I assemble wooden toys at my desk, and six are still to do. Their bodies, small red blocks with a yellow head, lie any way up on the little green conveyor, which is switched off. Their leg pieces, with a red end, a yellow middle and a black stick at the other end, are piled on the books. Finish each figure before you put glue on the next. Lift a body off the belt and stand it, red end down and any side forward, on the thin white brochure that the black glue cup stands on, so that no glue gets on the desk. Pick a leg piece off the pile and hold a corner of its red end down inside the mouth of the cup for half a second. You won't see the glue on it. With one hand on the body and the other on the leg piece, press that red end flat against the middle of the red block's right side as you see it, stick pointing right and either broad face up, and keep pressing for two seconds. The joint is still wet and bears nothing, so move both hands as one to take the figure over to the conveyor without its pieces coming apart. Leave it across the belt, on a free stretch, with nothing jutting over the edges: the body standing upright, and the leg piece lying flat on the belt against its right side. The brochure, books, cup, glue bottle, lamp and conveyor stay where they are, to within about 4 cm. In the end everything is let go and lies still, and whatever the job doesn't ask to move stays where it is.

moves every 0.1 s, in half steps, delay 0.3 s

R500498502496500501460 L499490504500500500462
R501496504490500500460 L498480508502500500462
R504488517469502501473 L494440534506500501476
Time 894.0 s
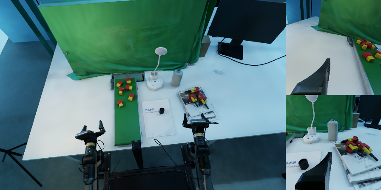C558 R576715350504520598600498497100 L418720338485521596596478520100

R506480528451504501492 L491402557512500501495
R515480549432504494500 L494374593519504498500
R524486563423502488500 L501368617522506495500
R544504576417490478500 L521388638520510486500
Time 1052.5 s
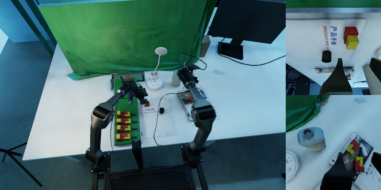C558 R582710414542581541576493436060 L505736389550587504491500600058

R532580493493540504500
R518552492492520500500
R512520491494508499500
R512508491496504499500
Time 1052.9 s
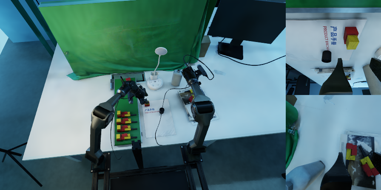C558 R593721415549583527537509407060 L505736389550587504491500600058

R511506490496504499500
R511506490496504499500
R510506492494504499500
R510506492494504499500
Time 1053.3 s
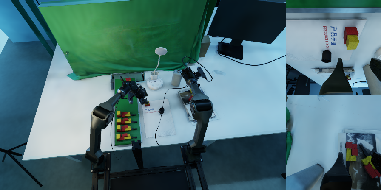C558 R594725414549584524532508406060 L505736389550587504491500600058

R510504492
R505500495
hold
hold
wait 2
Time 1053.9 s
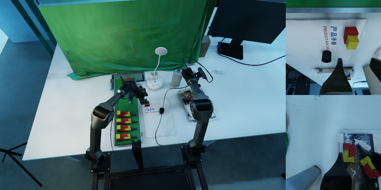C558 R595725413550584521530506405060 L505736389550587504491500600058

hold
hold
R502520500495498503487 L490514500500500500487
R503538503490500508487 L479528501500500500487
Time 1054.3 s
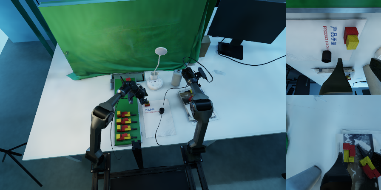C558 R595725413550584521530506405060 L505736389550587504491500600058

R503562503487500511493 L479544501500500498492
R501578502487500513500 L486550505
R497582503489502510500 L503558507
R495584503492502506500 L513566507
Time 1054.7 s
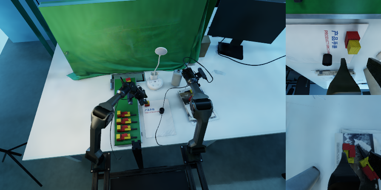C558 R596728413549585518530503405048 L503739388549587503491501600046

R493576503495502503500 L515568506
R493566503 L516562502
R495540503 L515538499
R497520503 L511520498
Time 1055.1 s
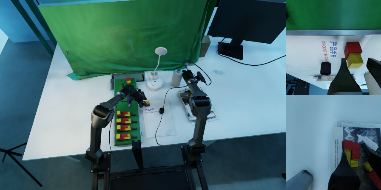C558 R597741413546588511528497404048 L503748389550587505491500600045

R497508503 L509510498
R497504503 L507506497
R495504503 L505506497498500500493
R496504501 L505506497498500500493
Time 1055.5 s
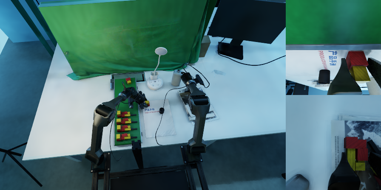C558 R596747413546588509527496404048 L504754389550587505491500600045

R498504501 L504504499
R498502501 L504502499
hold
hold
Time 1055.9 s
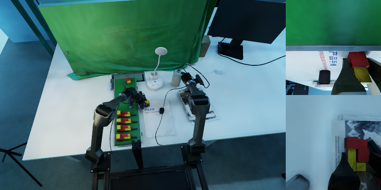C558 R596748413546588510527497404048 L504755389550587505491500600039

hold
hold
R500500500498500501460 L500498502502500500462
R500500500498500501460 L500498502502500500462
R498498500500500500466 L500498502502500500473
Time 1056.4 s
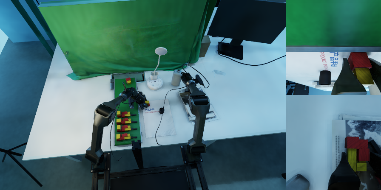C558 R596748413546588510528497404048 L505755389550587504491501600039

R498500501500500500466 L500498502500500500474
R498500501500500502466 L500498502500500500474
hold
hold
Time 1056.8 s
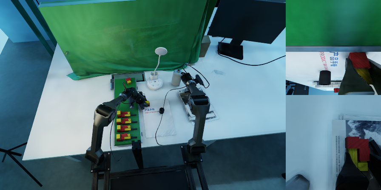C558 R596748413546588510528497404035 L505755389550587504491500600028

hold
hold
R500480498
R500462498
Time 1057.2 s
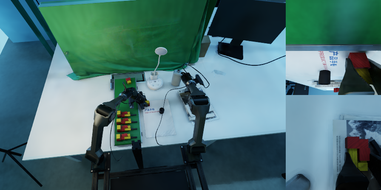C558 R596748413545589511528497404035 L505755389550586505491500600028

R501422496504498499490
R501388494508496500490
R503374495516494500490
R503378495518492500490
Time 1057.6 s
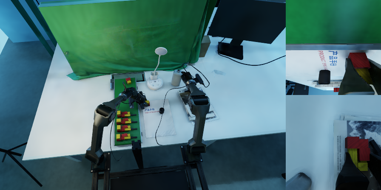C558 R596745414545589510528497404035 L505754389550586505491500600028

R499414494513490499490
R494446490507488497490
R466456480494462492490
R435454470483436486490
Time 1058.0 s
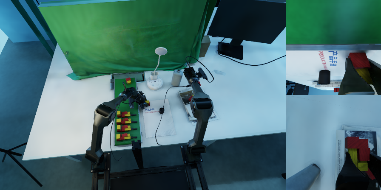C558 R595727414544588520533505406035 L505755389550586505491500600028

R402448460473404477490
R385448454468386472490
R383456448465376467490
R386466444464374463490
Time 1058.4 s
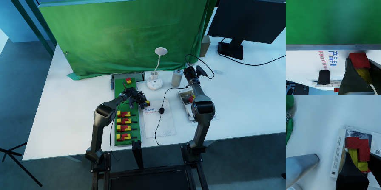C558 R589720412542587526554499416035 L505755389550586505491500600028

R393478440464374461490
R398488437465374459490
R405500434465376457490
R409510433465376455490
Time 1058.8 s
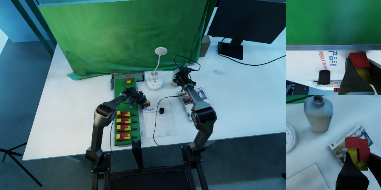C558 R570713404535586537593475472035 L505755389550586505491500600028

R416522431464376452490
R420530430464378450490
R427540427464378450490
R431546426463380450490
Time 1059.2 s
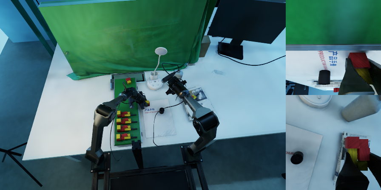C558 R553713393527587541578455544035 L505755389550586505491500600028

R447544436467400457490
R459542447471418464490
R479538466481452477490
R492536482487476487490
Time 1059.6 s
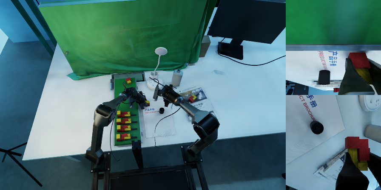C558 R541720382524589538517457589035 L505755389550586505491500600028

R498556491488496489490
R499574496488504489490
R499566496492504492490
R499546498495504495490
